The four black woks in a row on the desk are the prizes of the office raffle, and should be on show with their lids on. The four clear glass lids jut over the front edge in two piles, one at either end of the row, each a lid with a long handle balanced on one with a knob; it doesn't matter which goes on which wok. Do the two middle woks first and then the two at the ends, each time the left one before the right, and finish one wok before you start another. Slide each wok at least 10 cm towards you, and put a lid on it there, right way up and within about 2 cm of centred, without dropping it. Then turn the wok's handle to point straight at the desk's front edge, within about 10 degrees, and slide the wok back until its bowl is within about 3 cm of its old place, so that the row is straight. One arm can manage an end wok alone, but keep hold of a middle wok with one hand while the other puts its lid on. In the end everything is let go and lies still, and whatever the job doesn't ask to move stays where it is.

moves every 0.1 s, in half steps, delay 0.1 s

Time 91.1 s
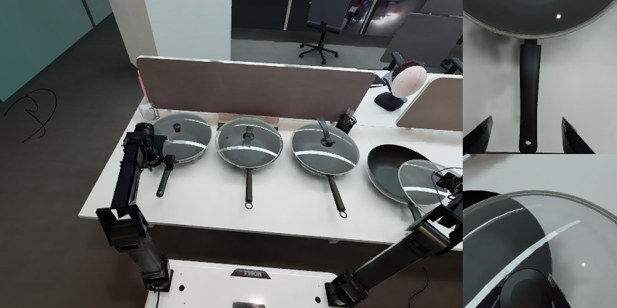C551 R716673358558563551564503423033 L432675380504595532600499491059

R480438575516490479490
R482442579516490479490
R485448581515492481490
R488452578514494483490
R497446553515496484490
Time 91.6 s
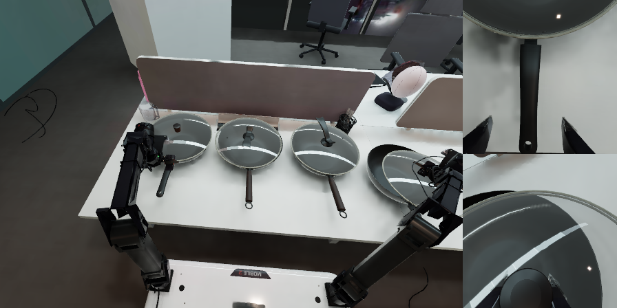C551 R707675374555563555570502428033 L432675380504595532600499491059

R502442544516496482490
R506442542516496482490
R505442547516498482490
R504442545516496482490
R504440541516496482490
